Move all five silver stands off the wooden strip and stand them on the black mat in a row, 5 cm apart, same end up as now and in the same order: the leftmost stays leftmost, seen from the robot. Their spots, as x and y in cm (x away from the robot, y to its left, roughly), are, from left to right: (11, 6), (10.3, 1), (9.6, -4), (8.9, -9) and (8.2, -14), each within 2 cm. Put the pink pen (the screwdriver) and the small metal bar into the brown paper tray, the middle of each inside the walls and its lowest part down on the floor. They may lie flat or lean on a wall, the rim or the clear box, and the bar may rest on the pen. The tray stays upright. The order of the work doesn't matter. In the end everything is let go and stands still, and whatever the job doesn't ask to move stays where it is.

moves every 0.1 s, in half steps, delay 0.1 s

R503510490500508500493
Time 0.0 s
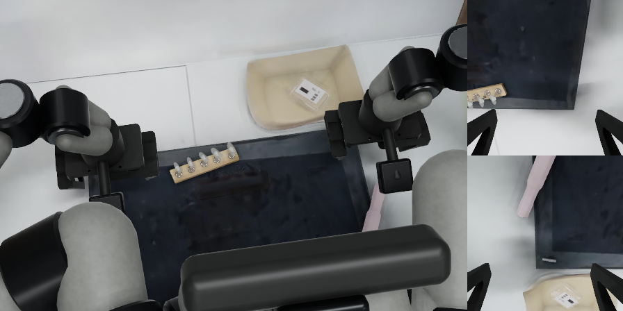C564 R546739370503600498401502487089e613673320 L455739358501600501401501485089e404680290

R507520479500516500493 L496500501
R517544452500534500473 L496500501
R526564433500550500478
R535572426500552498469
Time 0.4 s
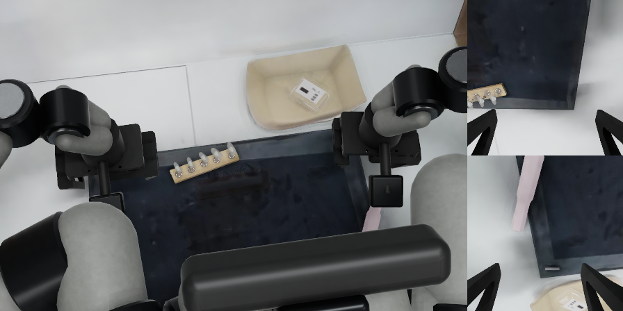C564 R546744364500600498400500504065e615666317 L455739358501600501401501485089e404680290

R530560442504554499482e491430475
R525540481510536497490e494468485
R517530496506510499500
R508514513
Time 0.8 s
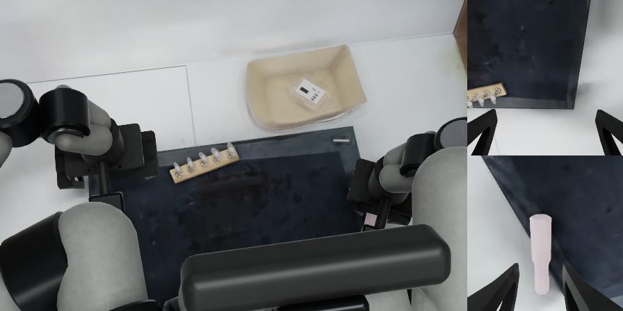C564 R550756353499600497405501531039e614655314 L454739358501600501401501485089e404680290

R498506502
R500504500
R500504500
R500504500
R500504500
hold
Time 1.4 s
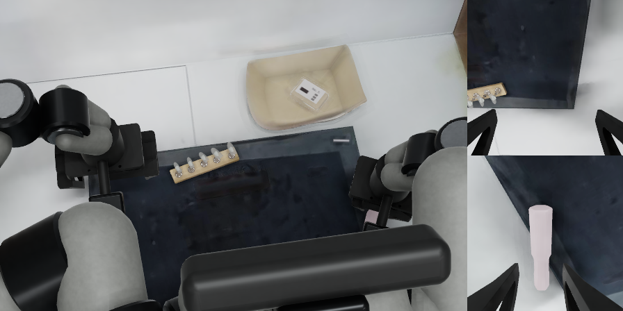C564 R551757354499600499405500531039e614655314 L454739358501600501401501485089e404680290

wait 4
R500512498
R500522498
R501536496
R498542498
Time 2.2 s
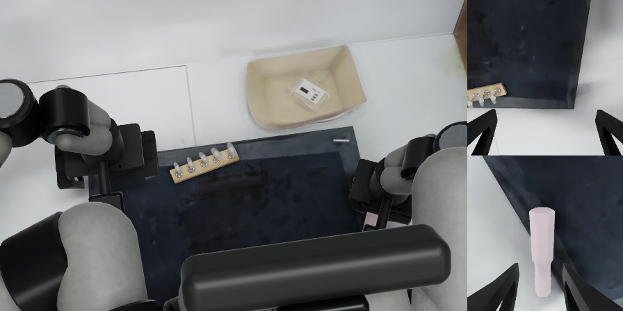C564 R551760354500600499405500531039e614658314 L454739358501600501401501485089e404680290

R498538500
R496530499
R498514502500500500495e493502509
R498504502500500500495e493494507
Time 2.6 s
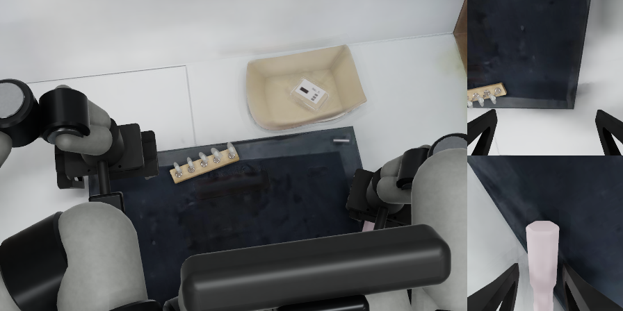C564 R551767353499600498405500531038e614664315 L454739358501600501401501485089e404680290

R501496506500500498492
R503498505500500498492
R503498505500500498492
R503498505500500498492
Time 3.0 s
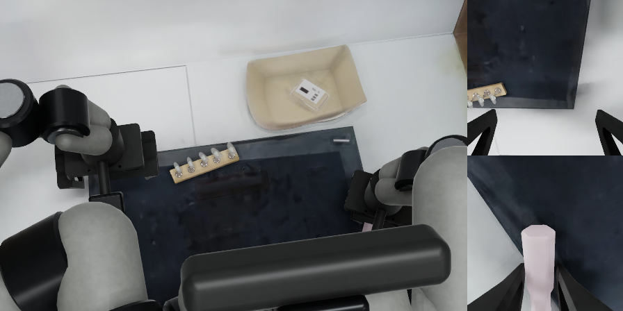C564 R550767353499600498405499532027e613663316 L454739358501600501401501485089e404680290

R504498503500500498492
R504498503500500500492
R502498502500500500492
R500500500500500500495
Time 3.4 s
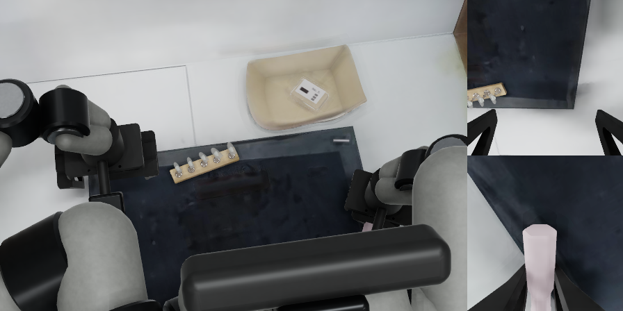C564 R551767354499600498405500531022e613663316 L454739358501600501401501485089e404680290

R498500498500500500495
R500500500500500500506
hold
hold
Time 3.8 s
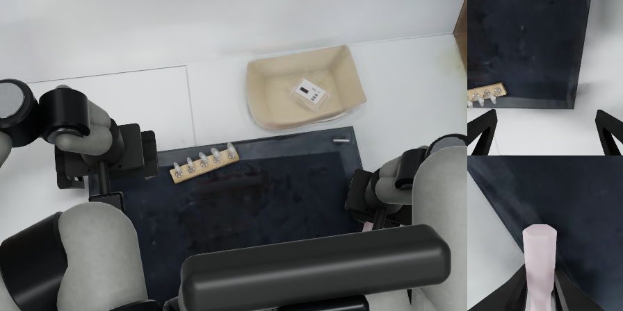C564 R551767354499600499405500531022e613663316 L454739358501600501401501485089e404680290

hold
R500484500
R500468500
R494444515500498500500
R484430526500494500500
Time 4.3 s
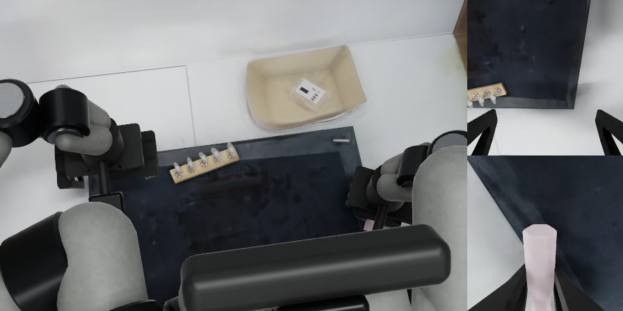C564 R551764354499600498405500532022e613661316 L454739358501600501401501485089e404680290

R462444565504482501500
R445468589502472500500
R422488608502466502500e456576583
R412492611501464504500e439578590
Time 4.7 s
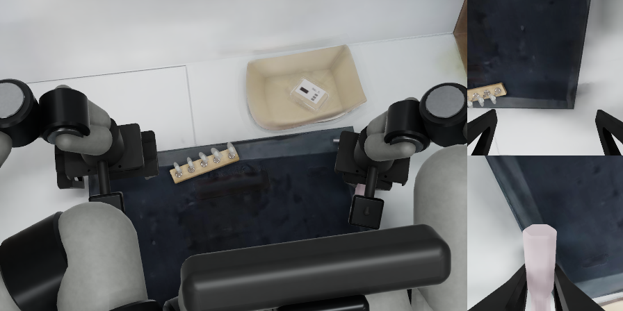C564 R544755367501600498402501518022e610664322 L454739358501600501401501485089e404680290

R409488618502464502500
R405486618501466504500
R408490610501466504500
R410490607501466504500
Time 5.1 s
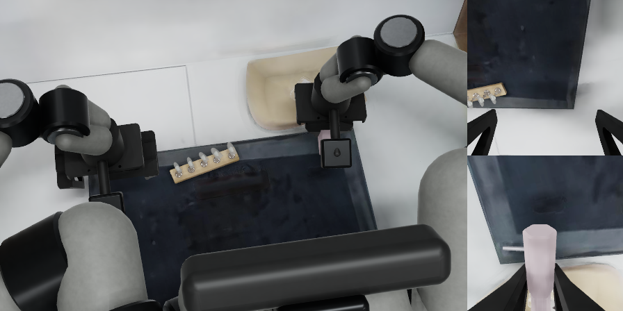C564 R530755389501600498400501495022e595678339 L454739358501600501401501485089e404680290

R427492587502470502500
R440494564502476502500
R461506535502486502500
R477516521
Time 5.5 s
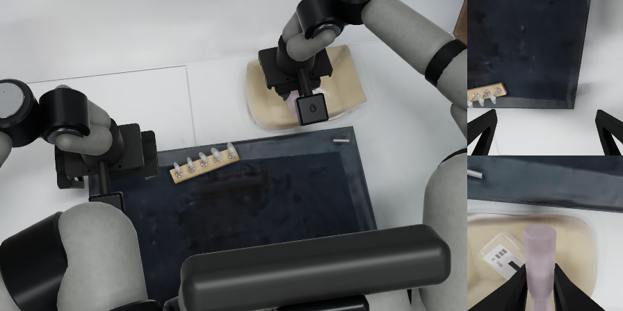C564 R518755405501600498403501477022e577683351 L454739358501600501401501485089e404680290

R487514506
R494508501
R494502497
R494500497
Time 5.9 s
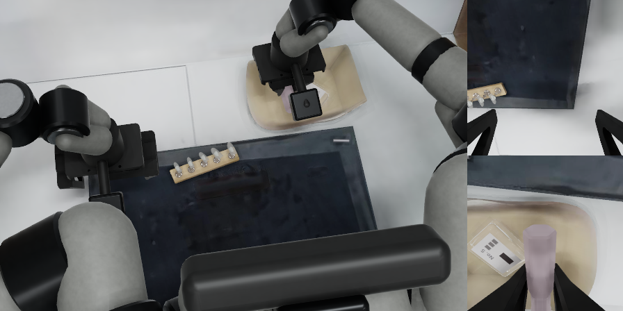C564 R517756407501600499403501476022e574685352 L454739358501600501401501485089e404680290

R494500499
R496502499
R496500499
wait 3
R497504495500506500500
R493508491500514500500
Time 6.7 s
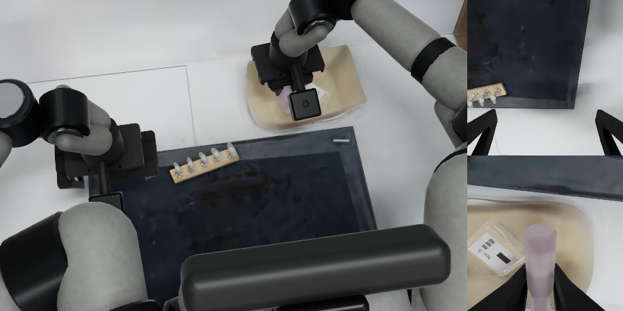C564 R516756407500600499403500477022e573685352 L454739358501600501401501485089e404680290

R494524487498514500500
R500540484498510498500
R502546488498506498500
R501544492
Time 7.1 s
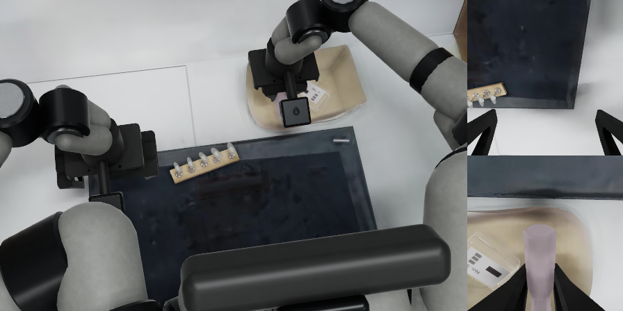C564 R515761405499600499401499484022e574688351 L454739358501600501401501485089e404680290

R496526497
R496516499
R498506500
hold
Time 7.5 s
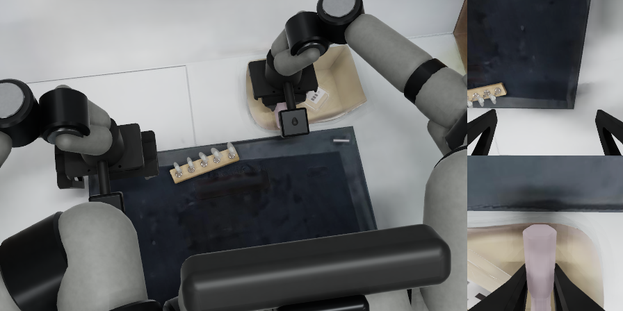C564 R515766405500600499401500485022e573691350 L454739358501600501401501485089e404680290

hold
hold
R500500500500500500514
R500502498500500500510
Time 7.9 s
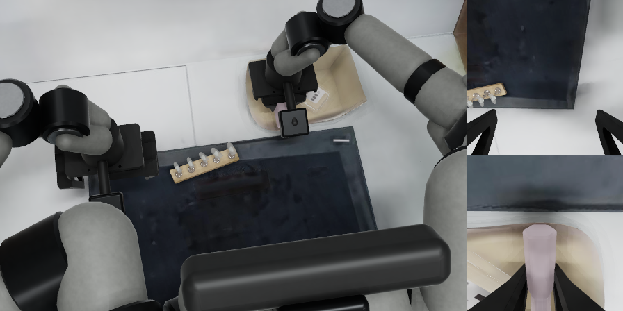C564 R515766405500600499401500485023e573691350 L454739358501600501401501485089e404680290

R500500498500500500506
R500500500
hold
hold
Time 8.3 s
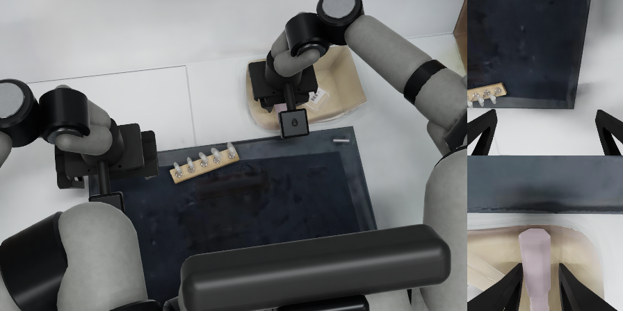C564 R515766405500600498401499485032e573691350 L454739358501600501401501485089e404680290

R500484500
R500468500
R498442498
R500426500
R479440475503484496500
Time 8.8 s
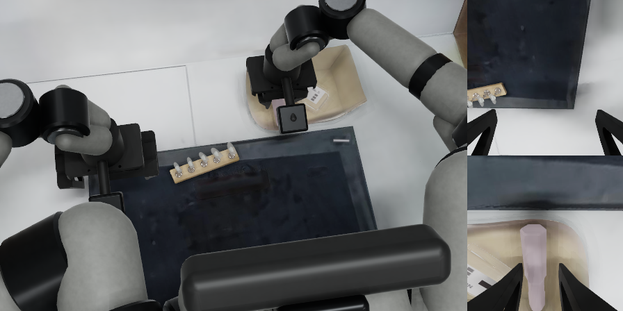C564 R513759403498600497401498485032e575688350 L454739358501600501401501485089e404680290

R462464452503470496500
R437486420500456498495
R420492406500450498495
R424496421500454500492e466490513
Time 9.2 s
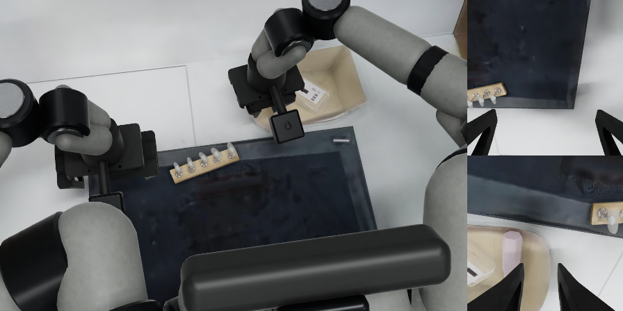C564 R506753393500600498406500465028e575684351 L454739358501600501401501485089e404680290

R439498443502462500492e466488513
R467508475502480500495
R484522488
R497520494
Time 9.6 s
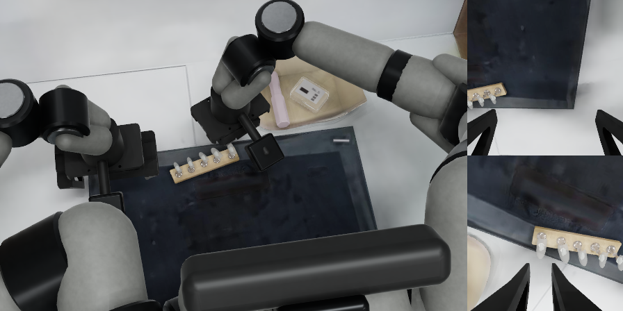C564 R494753382500600499416499445019e570684353 L454739358501600501401501485089e404680290

R501514492
R499504496
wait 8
R500506498500510500500
R500510498500518500500
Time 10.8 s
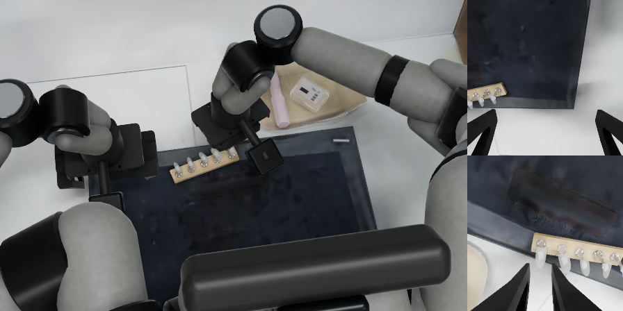C564 R494756382500600499416499446019e569686352 L454739358501600501401501485089e404680290

R503520496500518500500
R506524499500516498500
R508528501500510498500
R508528503e500504498
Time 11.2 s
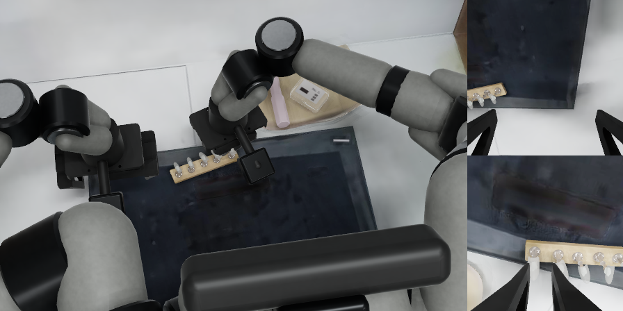C564 R493760381499600498411498455019e570688351 L454739358501600501401501485089e404680290

R504516503502502498495e500498500
R504504503502502498495
R503494508502502500495
R503494510502502500495
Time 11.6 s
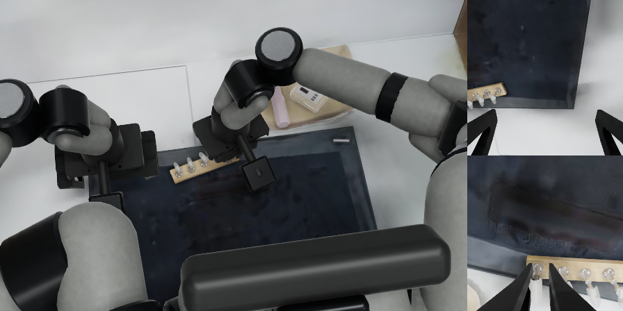C564 R495764380500600497410499456014e570689350 L454739358501600501401501485089e404680290

R501494508502502500495
R501494508502500500495
R501494506502500500495
R501496504502500500495
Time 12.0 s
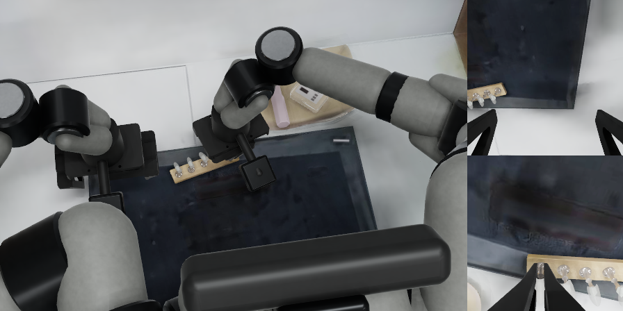C564 R495763380500600498410499456005e570689350 L454739358501600501401501485089e404680290

hold
hold
hold
R500500502500502500507
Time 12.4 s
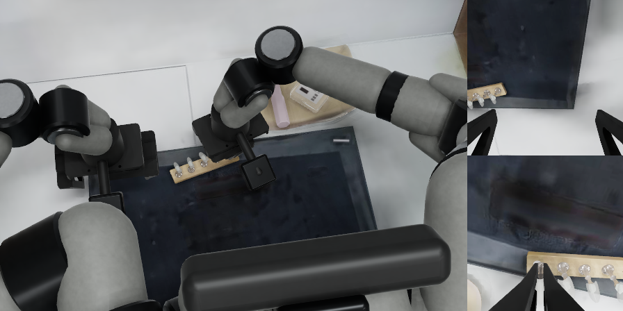C564 R494763380500600498410499455005e570689350 L454739358501600501401501485089e404680290

hold
hold
hold
hold
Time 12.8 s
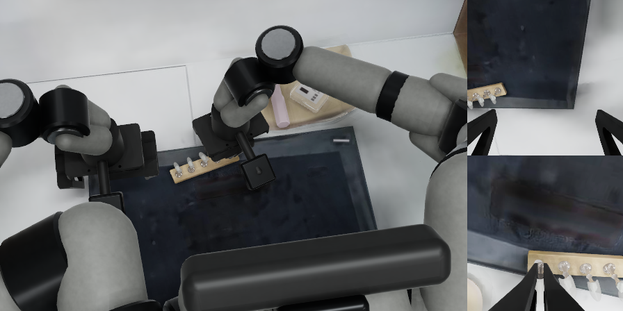C564 R494763381500600499410499456005e570689350 L454739358501600501401501485089e404680290

R500486498
R500472498
R514462486
R528462472
R557484439
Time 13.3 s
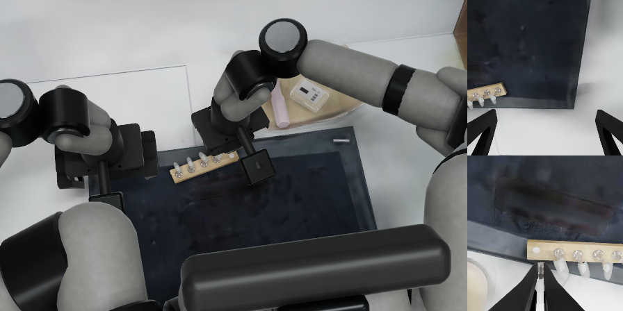C564 R494757379498600499410498457005e574686350 L454739358501600501401501485089e404680290

R576502420
R592514404e592472450
R595518398
R590514404
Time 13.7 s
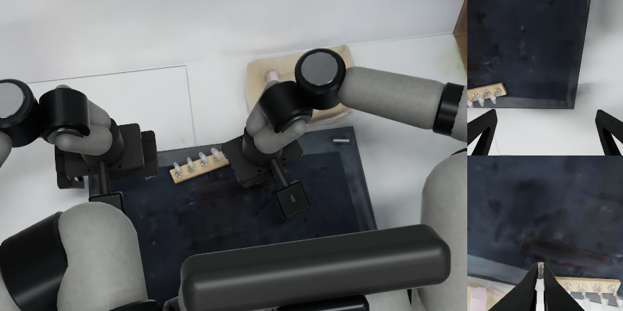C564 R508755364499600500410499456005e589680343 L454739358501600501401501485089e404680290

R584512409
R562520430
R543524450
R520532475
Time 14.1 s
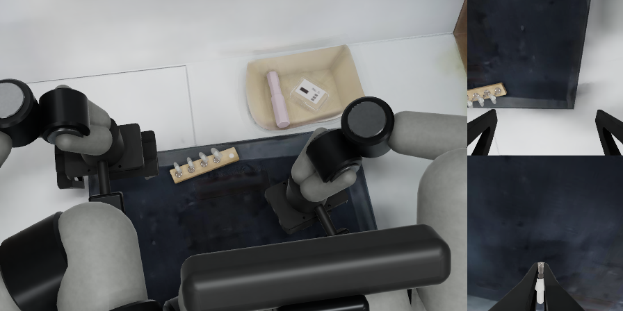C564 R522757349500600500410500456005e601675332 L454739358501600501401501485089e404680290

R511536479
R502532484
R502524488
R499514492
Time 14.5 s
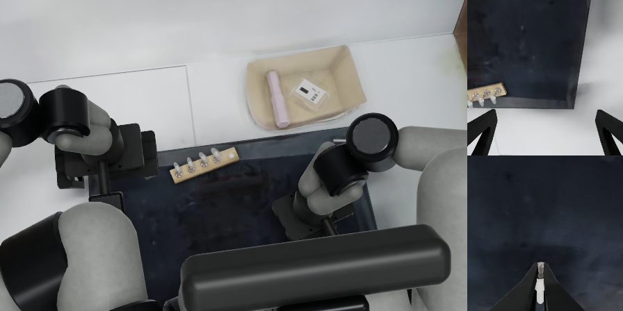C564 R524762347500600500410500456005e603676330 L454739358501600501401501485089e404680290

R495506491e495498505
R495504491e495496505
R499502496
hold
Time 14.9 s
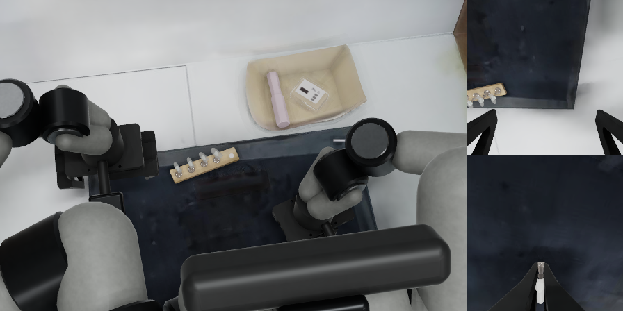C564 R524764346500600499410500456005e602676331 L454739358501600501401501485089e404680290

hold
hold
hold
hold
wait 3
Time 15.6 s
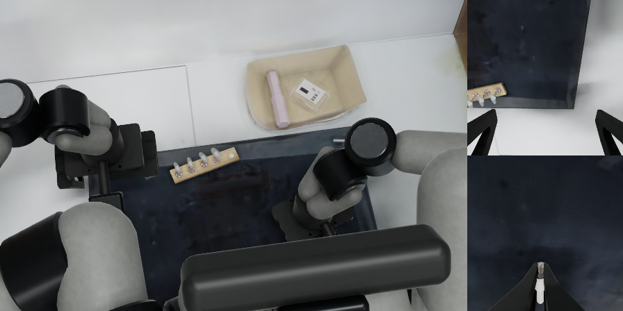C564 R524764346500600499410499456005e602676331 L454739358501600501401501485089e404680290

hold
R500502500
R500504500
R500504500500500500514
R498502498498500500514
R498502498498500500510
hold
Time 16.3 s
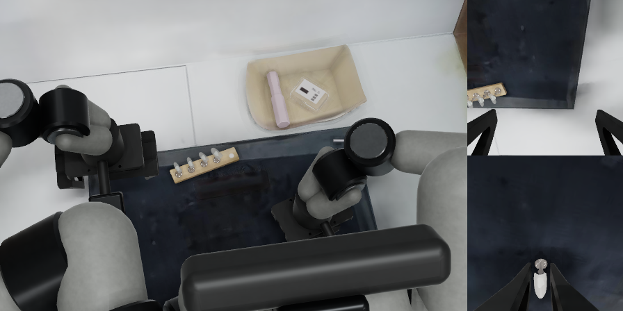C564 R524764346500600499410500456017e602677331 L454739358501600501401501485089e404680290

hold
hold
R500482498
R502466500
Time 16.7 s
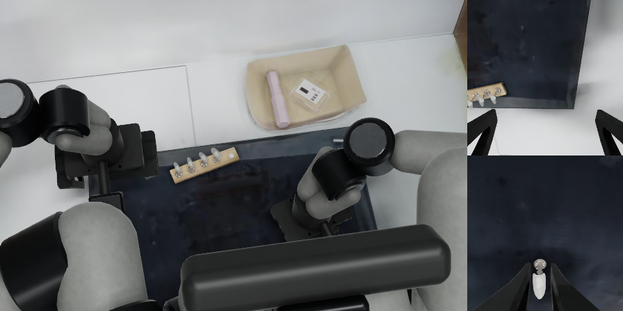C564 R523764346500600498410499457017e602676331 L454739358501600501401501485089e404680290

R496450512502498498500
R491442519502496498500
R461458547504486499500
R435478574504480499500e438518564
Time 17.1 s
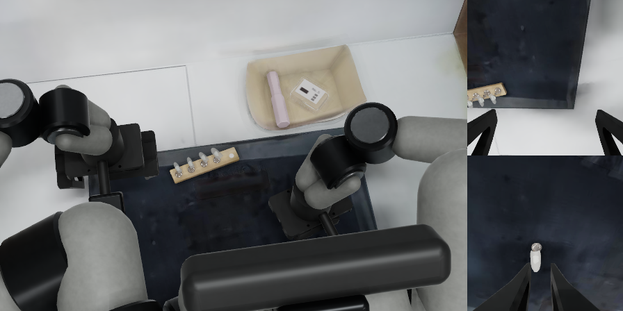C564 R521756347500600497411499454017e600673334 L454739358501600501401501485089e404680290

R404490592504474501500e406536580
R394484596504470503500
R387482597504470503500
R390484592502470502500
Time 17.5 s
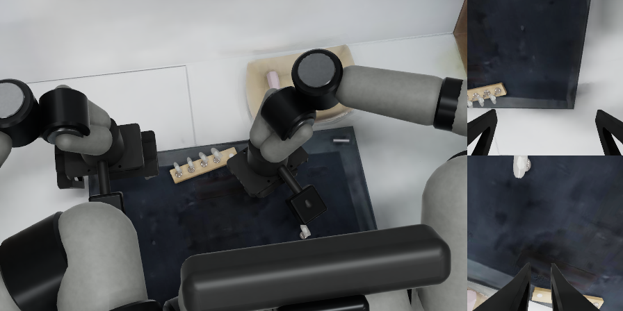C564 R505754364501600498420499440017e584678347 L454739358501600501401501485089e404680290

R411492572502476502500
R430496553502482502500
R460514525500488502500
R479526517
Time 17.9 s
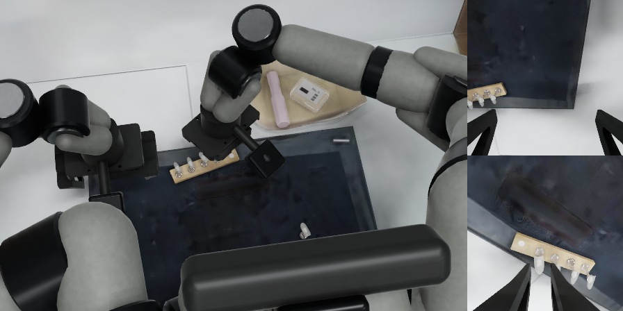C564 R490754377501600499430500429017e565682354 L454739358501600501401501485089e404680290

R490520503
R500510500
R498498502
R498498502
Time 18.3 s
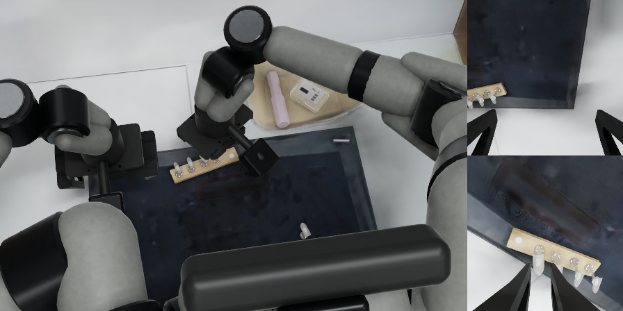C564 R489757378501600498431499428017e561685355 L454739358501600501401501485089e404680290

R498498502
R497498504
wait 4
R500510502502498500500
R501520504502494500500
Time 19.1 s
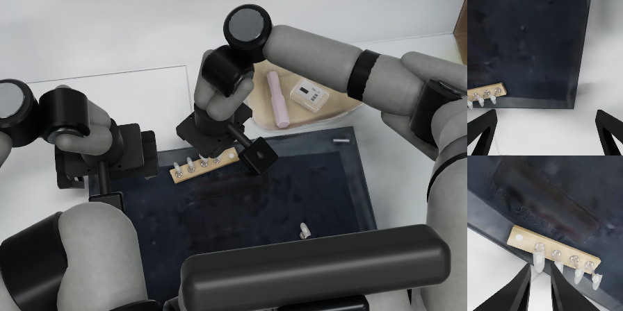C564 R489757379500600499431500428017e561685354 L454739358501600501401501485089e404680290

R500530498
R499534494
R501522494498500500495e494502499
R501510496498500500495e497492504
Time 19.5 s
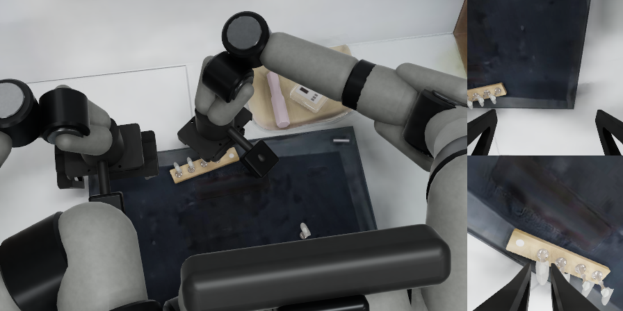C564 R488761379500600499433500426017e560689354 L454739358501600501401501485089e404680290

R502500502500500498495
R503500505500502498495
R502500500500500500495
R500500500500500500495
